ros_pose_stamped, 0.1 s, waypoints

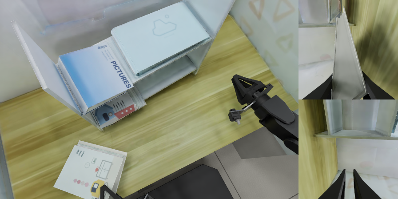R 429 -308 145, 98 12 -17, 17 2 99, 13. L 304 191 87, 95 13 -30, -29 -4 -96, 38. Camera 310 53 704, 30 -14 -94, -43 -90 0
right_pose: {position: {x: 0.4288, y: -0.3077, z: 0.1446}, orientation: {x: 0.506, y: 0.572, z: 0.483, w: 0.428}}
right_gripper: {position: 0.0129}
left_pose: {position: {x: 0.3044, y: 0.1905, z: 0.0871}, orientation: {x: -0.608, y: 0.527, z: -0.390, w: 0.447}}
left_gripper: {position: 0.0383}

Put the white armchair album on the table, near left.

right_pose: {position: {x: 0.4289, y: -0.3076, z: 0.1447}, orientation: {x: 0.509, y: 0.569, z: 0.484, w: 0.427}}
right_gripper: {position: 0.0136}
left_pose: {position: {x: 0.3366, y: 0.2331, z: 0.0851}, orientation: {x: -0.618, y: 0.518, z: -0.370, w: 0.462}}
left_gripper: {position: 0.0000}
